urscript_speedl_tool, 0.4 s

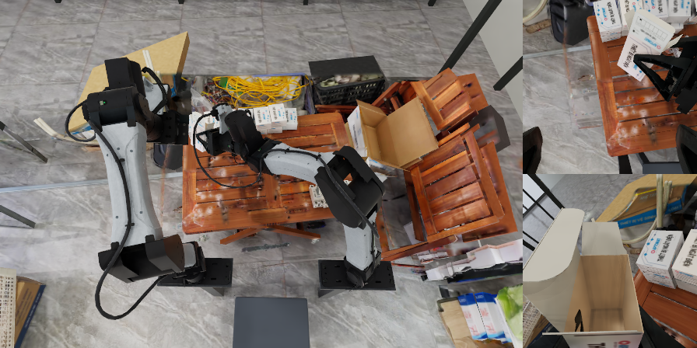R -169 713 501, -79 38 49, 62 49 62, 37. L -234 580 411, 0 90 44, 100 1 -2, 98. Camera 883, 0 89 46, 100 0 0

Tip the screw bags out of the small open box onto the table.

speedl(in_tool([-0.060, -0.005, 0.067, -0.07, 0.29, -0.62]), a=5) # right
rq_move(169) # right
speedl(in_tool([0.000, 0.000, 0.000, 0.00, 0.00, 0.00]), a=5) # left
rq_move(0) # left
